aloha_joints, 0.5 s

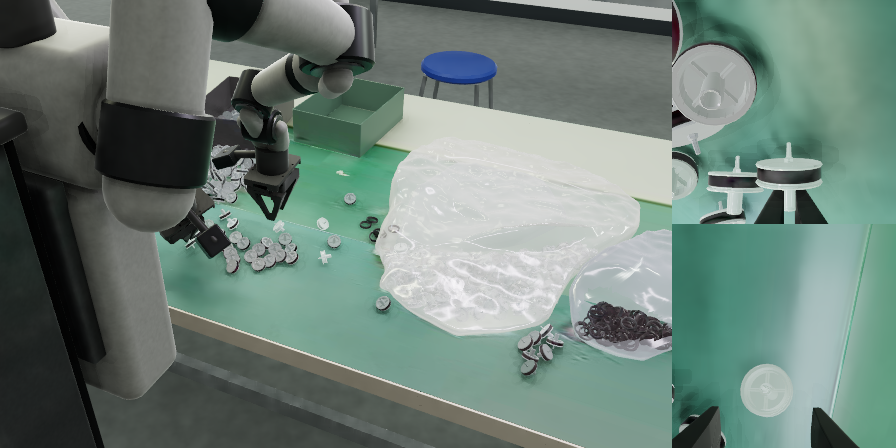R joints -66 7 -90 -73 24 47 -37, 440 14 49, 5 3 -100, 100 6 5, 34. L joints -64 30 -110 -108 4 67 -16, 330 134 27, 35 23 -91, -89 37 -25, 4. Camera -441 -506 692, 76 34 -55, 41 -91 0
[-1.116, 0.530, -1.918, -1.892, 0.075, 1.177, -0.283, 0.04, -1.152, 0.114, -1.579, -1.269, 0.420, 0.826, -0.641, 0.38]

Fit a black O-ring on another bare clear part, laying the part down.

[-1.121, 0.537, -1.917, -1.900, 0.077, 1.175, -0.281, 0.16, -1.097, 0.089, -1.582, -1.201, 0.382, 0.794, -0.636, 0.38]
